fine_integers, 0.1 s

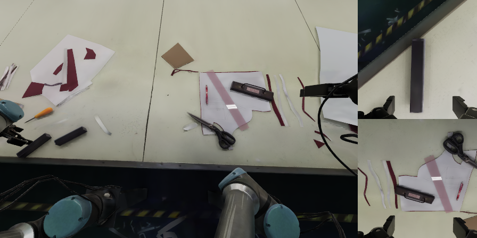R 368 -414 420, 48 -3 -87, 1 100 -2, 88. L 296 750 89, 2 2 -100, 64 77 3, 88. Camera 114 -17 782, 40 2 -92, 3 -100 0
36821,-41368,42013,16,26357,-349,8760,29603,75029,8912,10620,29457,458,8760

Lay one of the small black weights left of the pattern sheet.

36820,-41368,42014,16,26357,-349,8760,26787,76815,6074,11391,29261,-35,8760
